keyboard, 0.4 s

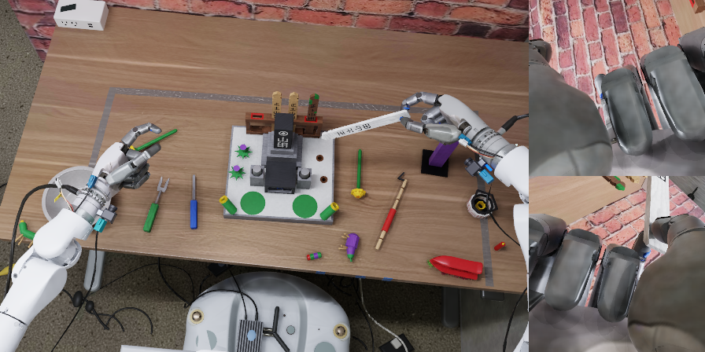R 277 986 543, -93 35 11, -22 -30 -93, 4, tips -19 -156 233, -17 -167 234, -2 -142 143, 18 -144 136, 36 -150 126. L -222 1034 506, 96 -16 23, -12 52 85, 49, tips -51 135 233, -51 194 234, -14 143 136, 7 145 130, 26 152 122. Camera 1352, 0 92 38, 100 0 0

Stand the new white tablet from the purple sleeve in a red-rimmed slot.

R> a38 f9 s13 e2 j11 x4 L> d53 f9 s15 k1 e2 l2 x20 thumb 5 9 -2 index 5 -12 -2
